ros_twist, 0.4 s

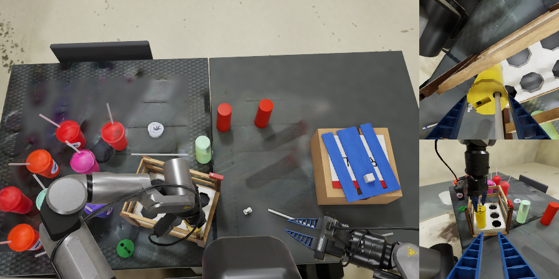R 218 -188 316, 37 87 -34, 92 -40 0, 23. L 283 84 171, -10 -5 -99, 75 66 -11, 60. Camera 67 30 1308, 38 -1 -92, -3 -100 -1

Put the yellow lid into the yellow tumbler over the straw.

right_twist: {linear: {x: 0.000, y: 0.000, z: 0.000}, angular: {x: 0.00, y: 0.00, z: 0.00}}
right_gripper: {position: 0.024}
left_twist: {linear: {x: -0.005, y: -0.003, z: -0.011}, angular: {x: 0.09, y: -0.15, z: 0.00}}
left_gripper: {position: 0.019}
